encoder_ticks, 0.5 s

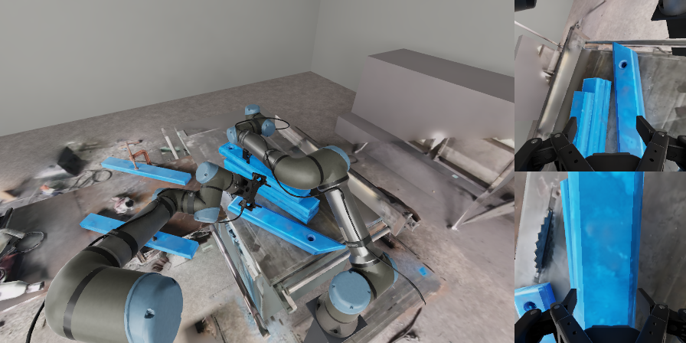R joints -84 -138 -47 -87 90 -15, 809 -423 150, 0 -1 -100, 35 -94 0, 87. L joints -125 -117 -85 -39 53 111, 436 -298 264, -6 -72 -69, -41 65 -64, 88. Camera -154 29 993, 67 -33 -66, -44 -90 0
1091,481,1514,1057,3076,1883,87,622,719,1081,1608,2649,3311,88

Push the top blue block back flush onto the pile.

1090,481,1504,1066,3076,1882,88,622,719,1081,1608,2649,3311,87
